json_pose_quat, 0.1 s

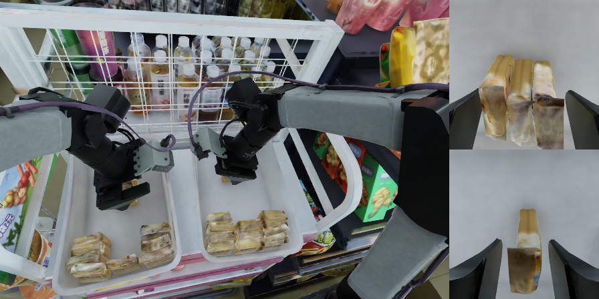R 336 -185 48, 5 37 -93, 99 -12 0, 46. L 347 71 44, -3 -36 -93, -100 4 2, 80. Camera 61 -2 566, 54 -28 -80, -28 -95 15
{"right": {"position": [0.336, -0.185, 0.048], "rotation": [0.123, -0.735, -0.651, -0.142], "gripper": 0.046}, "left": {"position": [0.347, 0.071, 0.044], "rotation": [0.138, 0.681, -0.709, 0.120], "gripper": 0.080}}

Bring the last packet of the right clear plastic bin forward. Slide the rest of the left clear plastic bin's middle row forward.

{"right": {"rotation": [0.123, -0.735, -0.651, -0.144], "gripper": 0.045}, "left": {"position": [0.348, 0.070, 0.044], "rotation": [0.136, 0.680, -0.710, 0.123]}}
